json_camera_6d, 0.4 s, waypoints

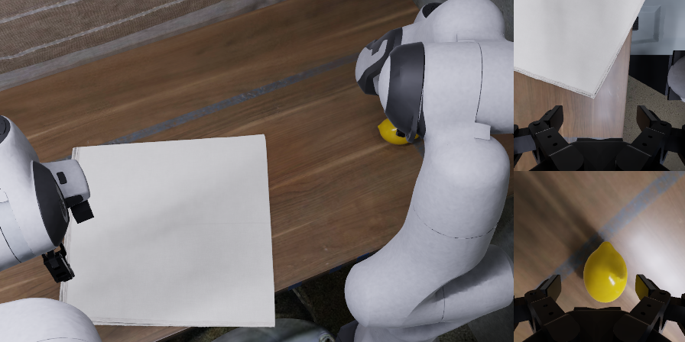R 330 -120 1424, 0 49 87, -30 83 -47, 85. L -320 132 1036, 2 54 84, 43 76 -50, 85. Camera 1252, 0 -50 -87
{"right": {"position": [0.330, -0.120, 1.424], "rotation": [0.955, 0.258, -0.147, -0.297, 0.830, -0.472], "gripper": 0.085}, "left": {"position": [-0.320, 0.132, 1.036], "rotation": [0.904, -0.371, 0.212, 0.427, 0.755, -0.497], "gripper": 0.085}}

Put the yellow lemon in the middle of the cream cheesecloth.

{"right": {"position": [0.322, -0.093, 1.461], "rotation": [0.944, 0.286, -0.168, -0.331, 0.820, -0.467], "gripper": 0.085}, "left": {"position": [-0.320, 0.132, 1.036], "rotation": [0.904, -0.371, 0.212, 0.427, 0.755, -0.498], "gripper": 0.085}}
